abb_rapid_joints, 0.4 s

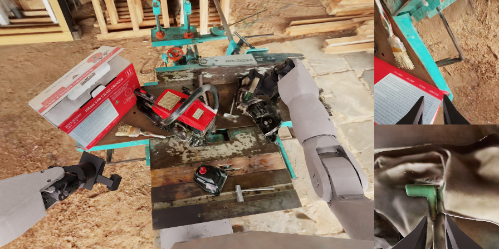R joints -27 -19 2 59 50 -20 74, 697 -364 53, 24 25 -94, 84 -53 7, 20. L joints 39 85 -82 -127 -29 24 35, 390 327 154, 46 -9 -88, -76 48 -44, 21. Torso joints -38. Base. Head -8 61. Camera 168 54 788, 47 -6 -88, -13 -99 0
T_ROB_R: MoveAbsJ [-26.9,-19.1,1.7,58.7,50.0,-19.7,74.3], vmax, fine, tool0;
T_ROB_R: g_MoveTo 19.7;
T_ROB_L: MoveAbsJ [38.9,85.2,-81.6,-127.0,-29.3,23.9,34.7], vmax, fine, tool0;
T_ROB_L: g_MoveTo 20.8;
Set_torso [-38.1];
Set_base [0.0,0.0,0.0];
Set_head [-8.1,61.3];

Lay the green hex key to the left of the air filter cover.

T_ROB_R: MoveAbsJ [-27.3,-18.6,1.7,56.7,50.0,-18.8,73.2], vmax, fine, tool0;
T_ROB_R: g_MoveTo 19.4;
T_ROB_L: g_MoveTo 22.2;
Set_head [-8.1,61.4];
